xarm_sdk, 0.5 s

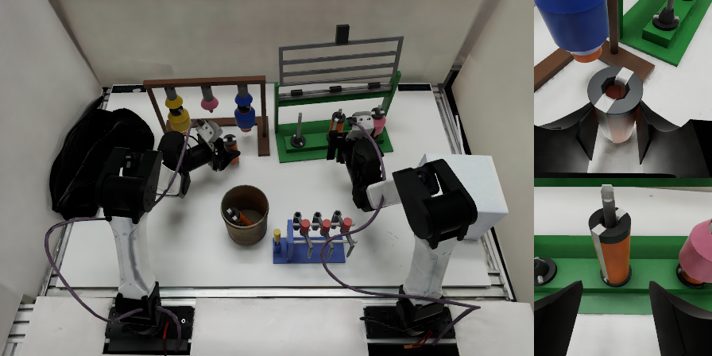R 481 -185 95, 98 13 -16, 13 -99 -1, 68. L 474 130 62, 59 -80 -13, -80 -60 0, 38. Camera -178 14 954, 52 1 -85, 0 -100 -2
right.set_servo_cartesian([480.7, -185.1, 94.6, -176.8, -81.0, 4.0])
right.set_gripper_position(689)
left.set_servo_cartesian([473.6, 130.2, 62.1, 179.7, -82.8, -53.2])
left.set_gripper_position(380)

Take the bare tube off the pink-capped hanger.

right.set_servo_cartesian([480.6, -185.2, 94.5, -176.9, -81.1, 4.1])
right.set_gripper_position(688)
left.set_servo_cartesian([474.2, 133.0, 52.8, 175.9, -82.5, -50.4])
left.set_gripper_position(0)
